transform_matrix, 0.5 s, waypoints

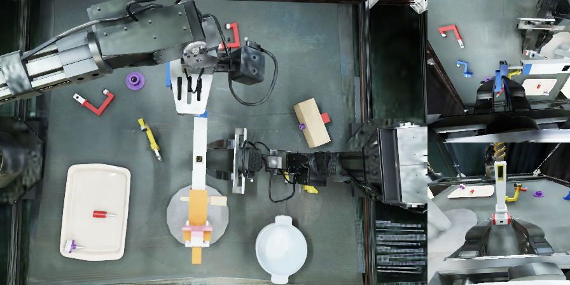R 2 -5 30, 5 98 -19, 100 -5 -2, 39. L 145 23 178, -1 1 -100, -100 2 1, 13. Camera -3 -2 699, 7 -5 -100, 0 -100 5
right matrix: 0.028 0.999 0.046 0.002 0.190 -0.051 0.981 -0.005 0.981 -0.018 -0.191 0.030; gripper: 0.039
left matrix: -0.024 -1.000 -0.008 0.145 -1.000 0.024 0.014 0.023 -0.014 0.008 -1.000 0.178; gripper: 0.013

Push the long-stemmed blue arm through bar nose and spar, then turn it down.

right matrix: 0.026 0.999 0.046 0.002 0.188 -0.050 0.981 -0.005 0.982 -0.017 -0.189 0.041; gripper: 0.000
left matrix: -0.024 -1.000 -0.008 0.145 -1.000 0.024 0.016 0.023 -0.015 0.008 -1.000 0.178; gripper: 0.000
